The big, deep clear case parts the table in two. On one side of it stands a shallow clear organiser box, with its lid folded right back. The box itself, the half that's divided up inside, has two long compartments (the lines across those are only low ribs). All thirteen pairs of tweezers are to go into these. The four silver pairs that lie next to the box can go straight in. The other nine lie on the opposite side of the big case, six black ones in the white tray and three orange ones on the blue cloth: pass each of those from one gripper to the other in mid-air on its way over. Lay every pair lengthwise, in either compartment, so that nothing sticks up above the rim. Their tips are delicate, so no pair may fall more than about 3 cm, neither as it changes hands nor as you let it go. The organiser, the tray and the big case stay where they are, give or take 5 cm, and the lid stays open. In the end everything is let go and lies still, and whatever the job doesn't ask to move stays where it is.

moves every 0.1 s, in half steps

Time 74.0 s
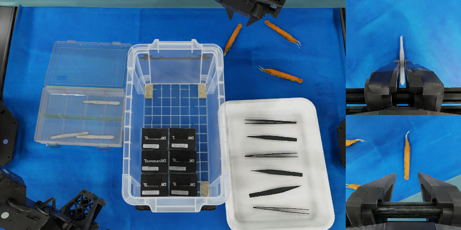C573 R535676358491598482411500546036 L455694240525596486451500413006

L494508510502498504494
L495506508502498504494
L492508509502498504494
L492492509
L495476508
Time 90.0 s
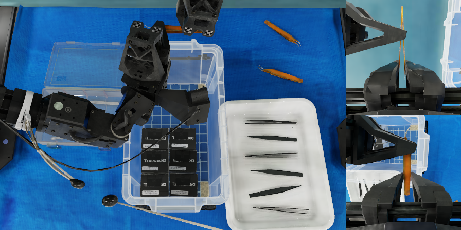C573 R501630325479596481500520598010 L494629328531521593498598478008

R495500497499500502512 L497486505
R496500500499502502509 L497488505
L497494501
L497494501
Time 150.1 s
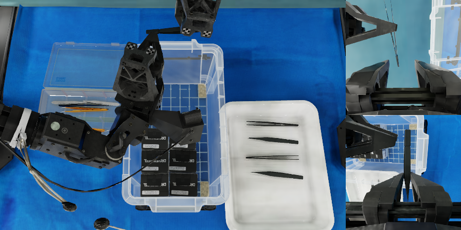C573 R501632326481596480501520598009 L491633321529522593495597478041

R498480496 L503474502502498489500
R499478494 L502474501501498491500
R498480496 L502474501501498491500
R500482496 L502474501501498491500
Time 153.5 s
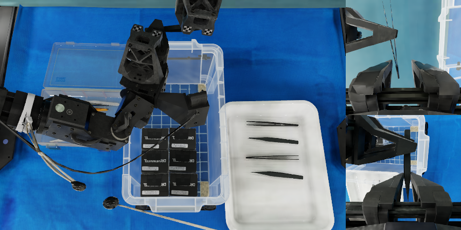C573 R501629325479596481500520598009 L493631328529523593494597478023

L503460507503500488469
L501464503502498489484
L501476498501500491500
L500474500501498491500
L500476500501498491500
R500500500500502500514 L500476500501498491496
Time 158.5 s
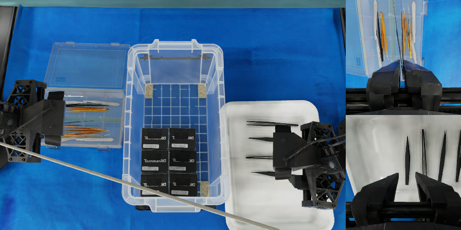C573 R554674270475597500509502600026 L436673296529594517496519402003

R512534503505498492500 L500516500
R512530503505498492500 L501508503
R511526505505498492500 L500504500
R510522506505498492500
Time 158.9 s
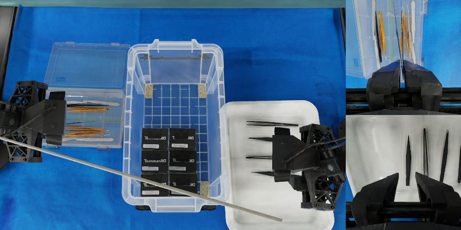C573 R555676270475597500509502600026 L436674296530594516497518402003

R512522507505498492500
R510522506505500492500
R510522506505498492500
R510522506504498490500
R510520506504498490500
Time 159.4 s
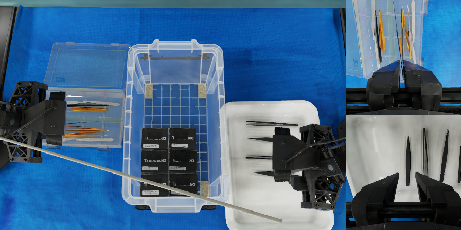C573 R555676270475597500509502600026 L436674296529594516497518402003

R510520506505500492500
R510520506505500492500
R509520508505500492500
R510520506506498490500
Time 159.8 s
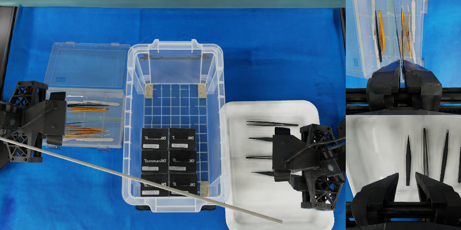C573 R555676270475597500510502600026 L436675296529594516497518402003

R510522506506498490500
R510520506505498492500
R510520506505498492500
R507518507505498492500
R512534507504498493500 L501506498
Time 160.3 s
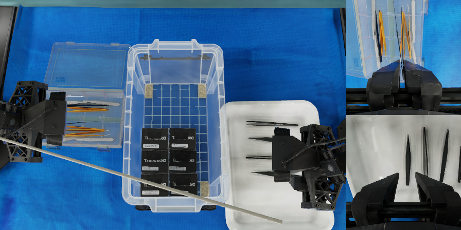C573 R555677270475597501509502600026 L436675296529594516497518402003

R516550508505500492500 L501512498
R521574508504500490500 L498526499
R525590509504500490500 L496536500
R522584509505500492500 L494542501
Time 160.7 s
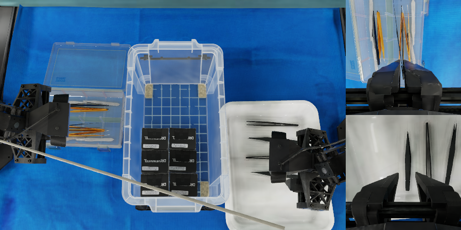C573 R556686270475597500511502599026 L437679296530594516497518402003

R518572509505500492500 L495540504
R516554508505498492500 L497538505
R516540508505498492500 L496534507
R518532509505496492500 L495530508
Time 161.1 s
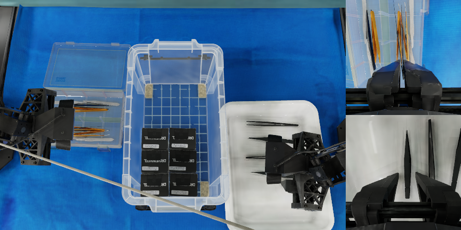C573 R556692270475597501511502599026 L437685296530594516496518402003

R519530507504496490500 L495526508
R517526506504498490492 L494520506
R519528507505498489492 L494516506
R519526507505498489489 L492514505
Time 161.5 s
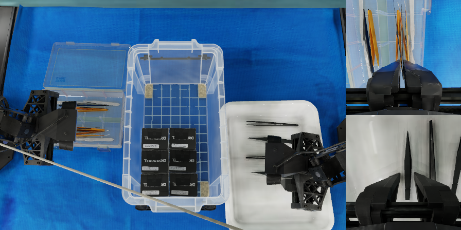C573 R556692270474597501510502599019 L437688297530594516496518402003

R521526508505500489493 L494510506
R522526509505498489483 L492506505501498503514
R521524508505498489486 L491504506499498502507
R522524507505498489492 L492504505
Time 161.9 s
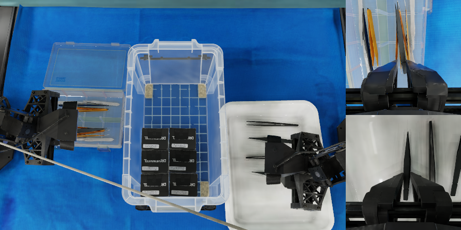C573 R555692270474596501510502599010 L437688297530594516496518402011

R522524507505498489492 L493502503
R521524508505500489492 L493502503
R522524507505498489492 L493502503
R524524508505498489492 L493502503
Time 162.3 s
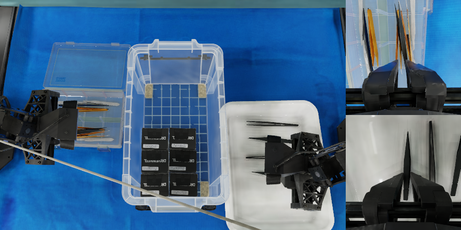C573 R555692270474596501510502599010 L437688297530594516497517402010

R521508508505498489492 L493488500
R521492508505500489492 L492472497
R518452509504498490492 L499432494504500500500
R509416508503498492492 L505398492506500499500
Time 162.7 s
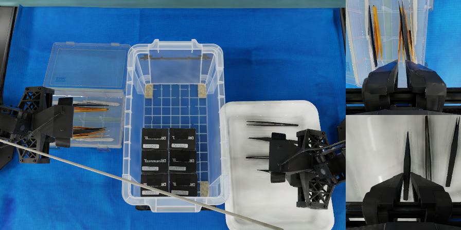C573 R558686271476597501510501599010 L436682297528594518497519402010

R498392515500496496492 L518390497521500497532
R490386524499496494492 L528396508534500498532
R476388542496498495492 L540404515544502497519
R467392553494500494492 L547410522546502498500
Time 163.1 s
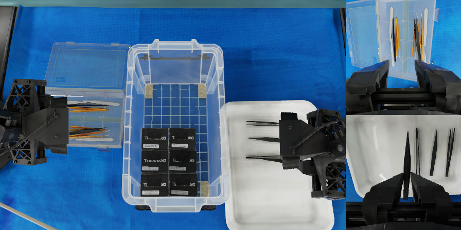C573 R556667274476597498506503600010 L440666298528590533498535406041

R454402566494500494492 L556416528546502498500
R447410573492500495492 L562420529547500496500
R448432569493500493492 L559430527541500495500
R449452563494500494492 L552442523535500496500
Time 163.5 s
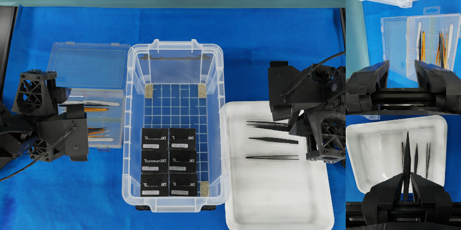C573 R547648287476597494505508600010 L450653303528577558497561421041

R451462556494498494492 L547448522531500496500
R463478541494500494492 L533462516521500497500
R462484547495500492492 L534462514521500497500
R454482551495498492492 L541458518524500496500
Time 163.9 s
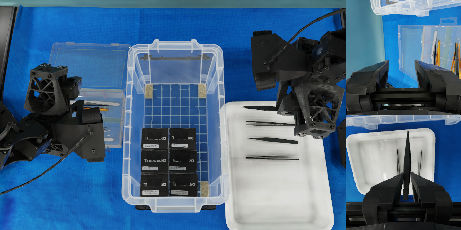C573 R542642293476597491504510599010 L455648306529569567497570429041

R448478562494498494492 L547454520528500496500
R462488547496500495492 L534464514521500497500
R459492547496500495492 L534464517522498495500
R449490551494498494492 L541460521525498494500
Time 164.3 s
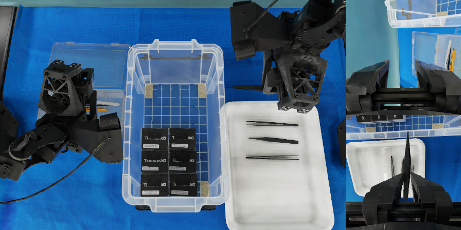C573 R534636301476597489502512599010 L463642308529557577496581441041

R442486563493498496492 L548456525529498495500
R459496550494500494492 L534464521522498495500
R454498547493500496492 L535464524520496494500
R445498551493498496492 L540462527525496494500
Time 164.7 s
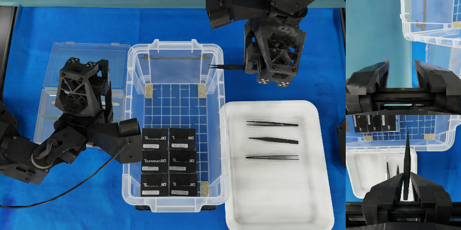C573 R526632309477596486502515599010 L470638311530546584496588453041

R437494560493498496492 L546458531529496495500
R455498550495500497492 L532466525520498494500
R453502546495500497492 L534466526520498494500
R443502547495498497492 L541464525523498493500
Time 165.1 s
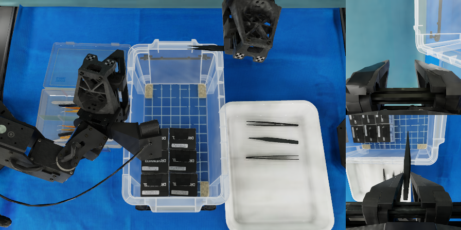C573 R519630316477596484501517599010 L476635314531536588496593464041

R440504547493498496492 L543462529526496493500
R454506540495498497492 L532464525521496492500
R459510531 L530468523514496492500
R463508526 L530470521509498494500
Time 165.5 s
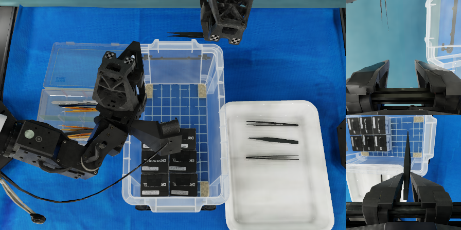C573 R510628322477596482500519598010 L483633317531524592496597476041

R464510520 L527472521506496494500
R471512517 L522474518503498495500
R476514516 L516474517503498495500
R478514512 L514474516503498495500
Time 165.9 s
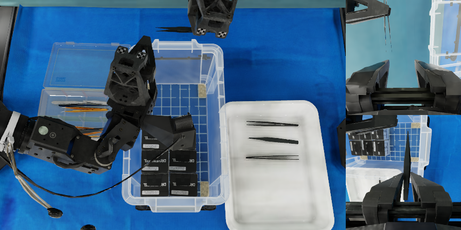C573 R505628324477596482500519598010 L488632319530522593497597478041

R479512511 L514476516503498495500
R480512506 L512476515503496495500
R479514503 L512476515503498495500
R483514504 L509476512501498494500
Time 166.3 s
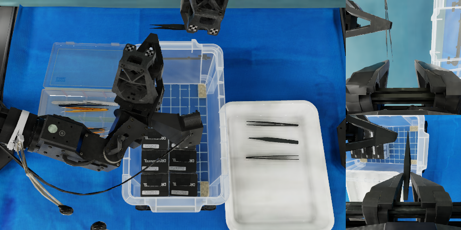C573 R502628325477596482500519598010 L491631320530522593497598478041

R488512500 L502478513501498494500
R493514500 L499478509
R494514501 L497478508501498494500
R495514504 L496478510501498494500
R494514501 L496478510500498496500
R494514501 L496476510501496494500
R494514501 L495478508501496494500
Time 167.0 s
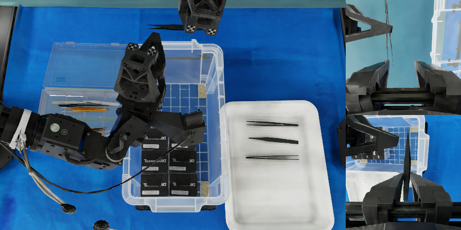C573 R502628325477596482500519598010 L492631320531522593497598478041

R493514503 L495478508501496494500
R494516501 L495478508501496494500
R494516501 L495478508500496496500
R494514501 L495478508
R494516501 L496480507
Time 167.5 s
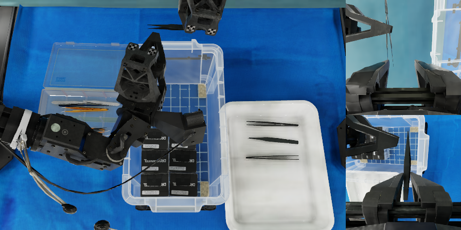C573 R502628325477596482500519598010 L492631320530521593497598478041

R495516504 L495478508501498494500
R494516501 L495478508501498494500
R494514501 L495478508501498494500
R494516501 L495478508501498494500
R494514501 L495478508501498494500
R494516501 L495478508501498494500
R494516501 L494478510501496494500
R494516501 L494470510501496494500
R494516501 L495462511501498494500
R494516501 L496460518
R496510502 L496456528500496493500
R497506501 L499456539501496491500
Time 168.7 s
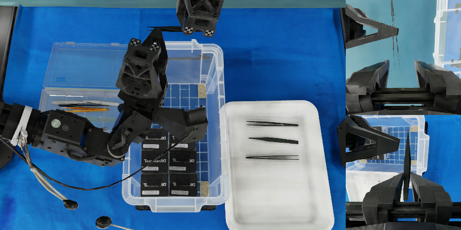C573 R501630325478596481500520598010 L493630322530522593495598479041

L500460545501498491500
L500464542501498491489
L498464537501498491489
L497462524503498492463
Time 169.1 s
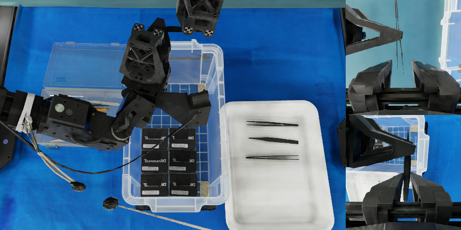C573 R501630325478596481500520598010 L494630327530522593496597478031

L495464516503498492468
L494464510501498491483
L492466509501496491493
L493466507501498491493
L493466507501498491493
R500498500498500499514 L493466507501498491493
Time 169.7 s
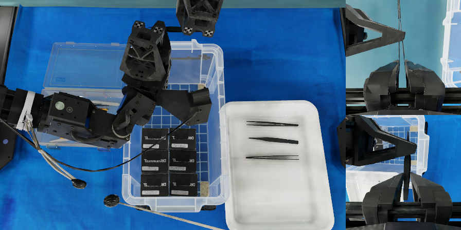C573 R501630325478596481500520598010 L494629328530522593496598478008

R500498500498500499512 L492468509501498491493
R499498502500500500509 L492468509501498491493
L492466509503496492493
L493466507503496492493
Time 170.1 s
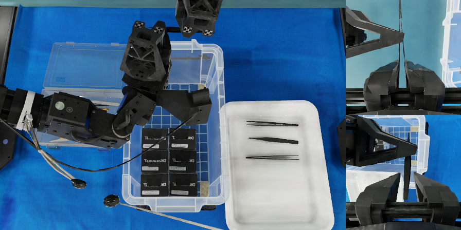C573 R501629325478596480500520598020 L494629328530522593496598478008

L492466509501496491493
R511496502500500500507 L476468509500498493493
R518490502500500500507 L461470509501498494493
R538484495 L434472504495498492493
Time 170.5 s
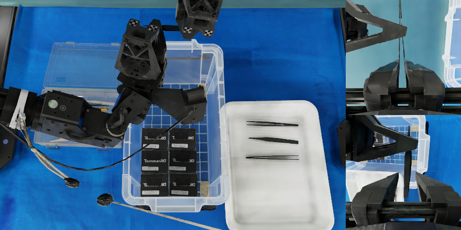C573 R502630325479596480500520598027 L491629328530522593496597478008

R556476490 L417478500488498493493
R553474491 L425482496485498493493
R557492481502502501500 L434488489477498495493
R565514467504502500500 L434496485467500496493
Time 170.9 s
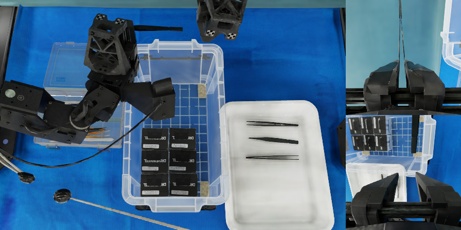C573 R510628322479596481501520598027 L479629328529533590497594467008

R550514472 L451494488474500496493
R548520469506498501500 L451496488472500496493
R554530458506498499500 L446506485466500498493
R543524465 L455502489473500498493
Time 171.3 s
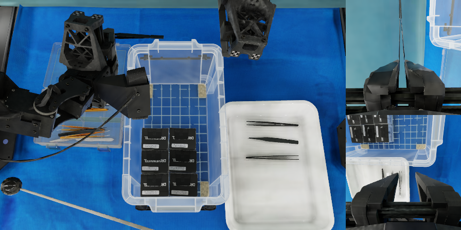C573 R518631317478596483501517598027 L472630325529547583497587451008

R544528464506498499500 L452504489472500496493
R551538459506498499500 L445510490466498498493
R542530467 L455506496473498498493
R543534465506500499500 L454510495472498499493
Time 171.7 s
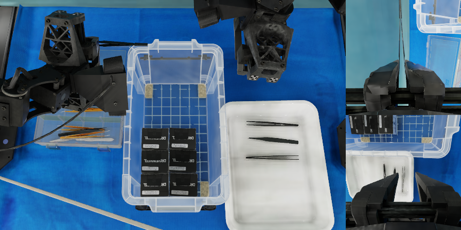C573 R525636310478597486499514599027 L465633322530563572497576435008

R550542461506502499500 L447518491465498499493
R541534469 L457512494473498498493
R540536466504500498500 L457516494471496498493
R548546464507500497500 L452526489465498499493
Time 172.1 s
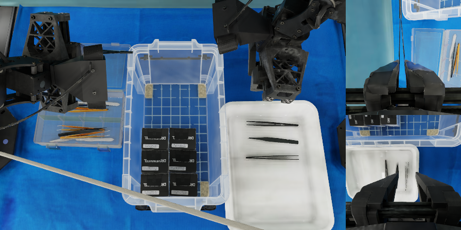C573 R532641304478597489500511599027 L458637320529575559497562422008

R539538468 L461516495472498499493
R540540466 L460522492471498498493
R548550461505500496500 L456530487465500499493
R540542470 L465522492472498499493
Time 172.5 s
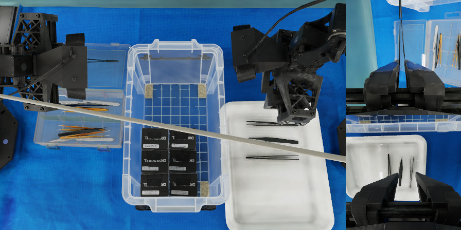C573 R538647298478597492499508600027 L451642318529585543497546411008

R539546468505498496500 L465526492472498499493
R546554465507500497500 L464536487465500499493
R537544471 L470528491472498499493
R538548469 L472532492471496498493
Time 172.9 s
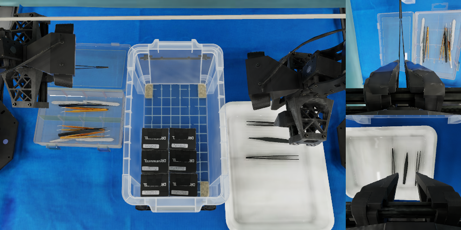C573 R543653292477597494499506600027 L446647316528592528496530405008

R543558468505500496500 L471542486465500499493
R537550474505500496500 L476532492472498499493
R539552472505498496500 L479536492471496498493
R542562470507500497500 L478544486463498498493
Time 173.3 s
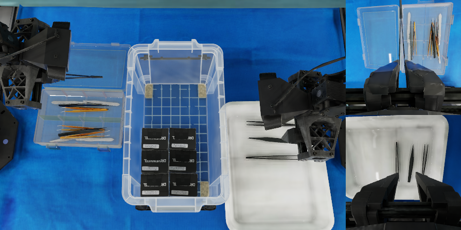C573 R548659288477597496499504600027 L442653314528595513496515401008

R535552477505498496500 L481536493471496498493
R534558476505496496500 L484542492469496500493
R533564481506500494500 L487546490467500500493
R530558481506498494500 L490540494469498500493
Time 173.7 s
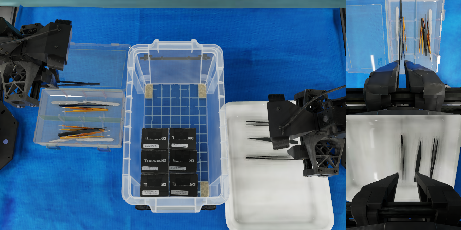C573 R553667283476597499499501600027 L439661313528596495495496400008

R524552489504498493500 L492538495479496499493
R518548497503500495500 L495538492487498499493
R516544501503500495500 L497536493491500499493
R516540501501500494500 L498530496492498497493
